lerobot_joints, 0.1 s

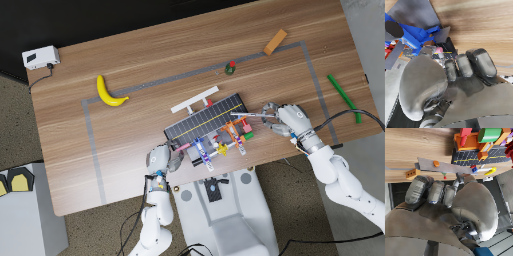R joints -86 -58 7 -145 -9 -36 5, 474 -189 207, 30 45 -84, -91 39 -11, 6, tips -56 -156 226, -55 -168 225, -28 -145 132, -7 -147 129, 13 -153 122. L joints 66 66 21 -144 -5 49 5, 443 132 118, 4 -48 -88, 91 38 -16, 8, tips -61 158 214, -64 178 217, -33 152 123, -12 154 120, 8 159 113. Camera 404 98 1133, 10 -3 -99, -28 -96 0
{"right_j1.pos": -85.9, "right_j2.pos": -57.9, "right_j3.pos": 7.2, "right_j4.pos": -144.8, "right_j5.pos": -9.3, "right_j6.pos": -35.6, "right_j7.pos": 4.8, "right_grip.pos": 7, "right_thumb_x.pos": -55.7, "right_thumb_y.pos": -156.1, "right_thumb_z.pos": 225.6, "right_index_x.pos": -55.0, "right_index_y.pos": -168.2, "right_index_z.pos": 224.7, "right_middle_x.pos": -28.2, "right_middle_y.pos": -145.3, "right_middle_z.pos": 131.9, "right_ring_x.pos": -7.1, "right_ring_y.pos": -146.8, "right_ring_z.pos": 129.0, "right_little_x.pos": 12.7, "right_little_y.pos": -152.8, "right_little_z.pos": 121.9, "left_j1.pos": 66.5, "left_j2.pos": 66.3, "left_j3.pos": 20.8, "left_j4.pos": -143.6, "left_j5.pos": -4.6, "left_j6.pos": 49.1, "left_j7.pos": 5.5, "left_grip.pos": 8, "left_thumb_x.pos": -61.4, "left_thumb_y.pos": 158.4, "left_thumb_z.pos": 213.6, "left_index_x.pos": -64.2, "left_index_y.pos": 178.0, "left_index_z.pos": 216.8, "left_middle_x.pos": -32.6, "left_middle_y.pos": 151.7, "left_middle_z.pos": 122.7, "left_ring_x.pos": -11.7, "left_ring_y.pos": 153.7, "left_ring_z.pos": 120.4, "left_little_x.pos": 8.2, "left_little_y.pos": 159.4, "left_little_z.pos": 113.2}

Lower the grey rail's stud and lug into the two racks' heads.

{"right_j1.pos": -78.1, "right_j2.pos": -60.0, "right_j3.pos": 2.2, "right_j4.pos": -142.4, "right_j5.pos": -6.4, "right_j6.pos": -31.9, "right_j7.pos": 8.0, "right_grip.pos": 0, "right_thumb_x.pos": -55.8, "right_thumb_y.pos": -156.1, "right_thumb_z.pos": 225.7, "right_index_x.pos": -55.1, "right_index_y.pos": -168.4, "right_index_z.pos": 224.8, "right_middle_x.pos": -28.2, "right_middle_y.pos": -145.3, "right_middle_z.pos": 131.9, "right_ring_x.pos": -7.1, "right_ring_y.pos": -146.8, "right_ring_z.pos": 129.0, "right_little_x.pos": 12.7, "right_little_y.pos": -152.8, "right_little_z.pos": 121.9, "left_j1.pos": 66.5, "left_j2.pos": 66.3, "left_j3.pos": 20.8, "left_j4.pos": -143.6, "left_j5.pos": -4.6, "left_j6.pos": 49.1, "left_j7.pos": 5.5, "left_grip.pos": 0, "left_thumb_x.pos": -61.7, "left_thumb_y.pos": 158.0, "left_thumb_z.pos": 213.8, "left_index_x.pos": -64.1, "left_index_y.pos": 177.9, "left_index_z.pos": 216.8, "left_middle_x.pos": -32.7, "left_middle_y.pos": 151.8, "left_middle_z.pos": 122.5, "left_ring_x.pos": -11.7, "left_ring_y.pos": 153.7, "left_ring_z.pos": 120.4, "left_little_x.pos": 8.2, "left_little_y.pos": 159.4, "left_little_z.pos": 113.2}
